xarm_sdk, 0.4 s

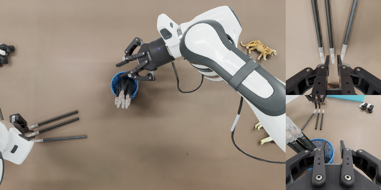R 607 67 129, -28 84 -46, 95 31 0, 32. L 410 378 39, -1 0 -100, -97 -24 1, 18. Camera 437 13 883, 12 -1 -99, -1 -100 1
right.set_servo_cartesian([607.5, 67.4, 129.0, -179.9, -62.5, 108.1])
right.set_gripper_position(308)
left.set_servo_cartesian([409.9, 377.5, 39.4, 179.7, -0.1, -75.9])
left.set_gripper_position(176)

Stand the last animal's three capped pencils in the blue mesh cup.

right.set_servo_cartesian([605.8, 67.5, 124.6, -179.7, -62.5, 108.1])
right.set_gripper_position(312)
left.set_servo_cartesian([411.5, 377.4, 36.1, 179.7, 0.0, -76.0])
left.set_gripper_position(572)
